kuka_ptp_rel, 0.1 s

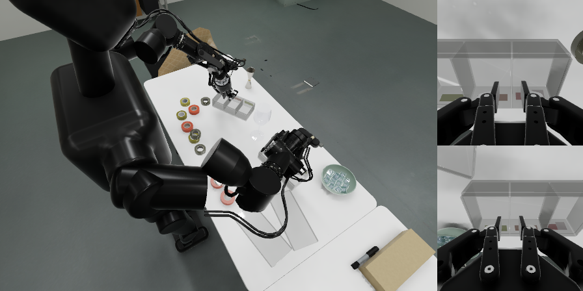R joints 68 -21 9 49 -70 48 -24, 516 -226 70, 35 5 -94, -15 99 0, 30. L joints -85 12 34 -52 -1 -10 43, 495 249 69, 30 17 -94, -50 87 0, 30. Camera 49 -468 846, 28 50 -82, 88 -48 0

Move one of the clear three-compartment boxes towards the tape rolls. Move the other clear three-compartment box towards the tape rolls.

R: PTP_REL {A1 -0.27, A2 1.56, A3 -0.67, A4 -2.82, A5 -1.40, A6 -0.52, A7 2.22}
R: GRIP(30.1)
L: PTP_REL {A1 0.31, A2 -1.85, A3 3.61, A4 2.62, A5 -3.02, A6 -1.03, A7 -2.24}
L: GRIP(29.8)
